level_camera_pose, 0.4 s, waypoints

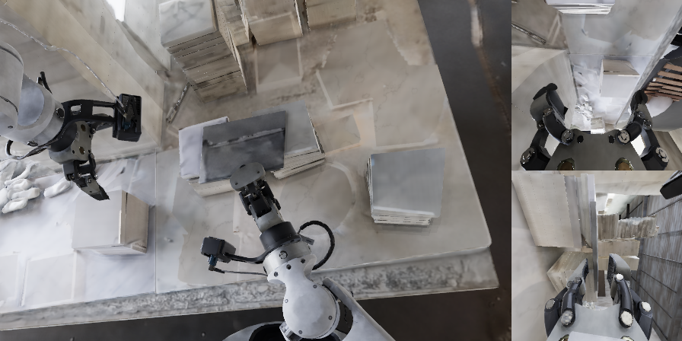R -183 616 247, -42 -1 91, 1 -100 -1, 34. L -419 552 267, 0 100 0, 13 0 -99, 119. Camera 732, -24 90 37, 97 26 0
R454654312458499591501400499034 L395638317500600500513500401119

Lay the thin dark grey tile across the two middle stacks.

R461651303458499591500400499034 L395638317500600500513500401120
